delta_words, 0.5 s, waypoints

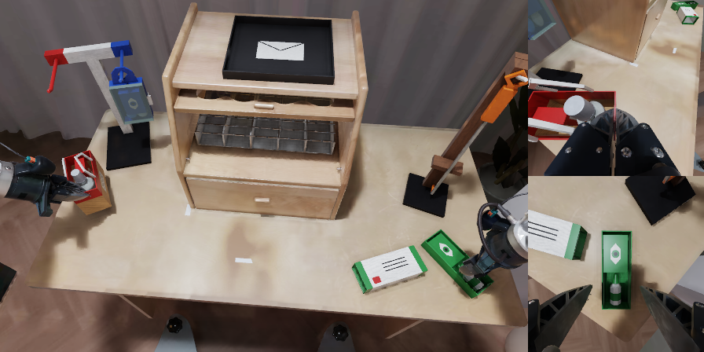R 484 752 270, -8 99 12, 85 0 53, 76. L -441 697 418, 57 78 26, 41 0 -91, 2. Camera 821, 0 83 56, 100 0 0

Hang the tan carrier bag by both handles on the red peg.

R right 0 tipaway 0 open 1 L right 48 up 27 away 63 tipaway 6 ccw 32 tipright 4 close 2
